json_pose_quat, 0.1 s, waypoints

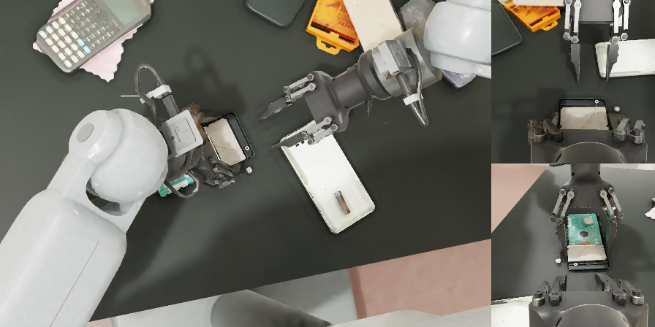R 319 -28 32, -17 69 -70, 97 24 0, 46. L 316 38 16, 15 -56 -82, -96 -27 1, 79. Camera 178 173 858, 12 -18 -98, -18 -97 16
{"right": {"position": [0.319, -0.028, 0.032], "rotation": [0.305, -0.568, -0.727, -0.238], "gripper": 0.046}, "left": {"position": [0.316, 0.038, 0.016], "rotation": [0.185, 0.761, -0.574, 0.240], "gripper": 0.079}}

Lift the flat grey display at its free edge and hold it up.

{"right": {"position": [0.328, -0.017, 0.033], "rotation": [0.306, -0.566, -0.727, -0.239], "gripper": 0.045}, "left": {"position": [0.317, 0.039, 0.014], "rotation": [0.183, 0.762, -0.573, 0.240], "gripper": 0.077}}
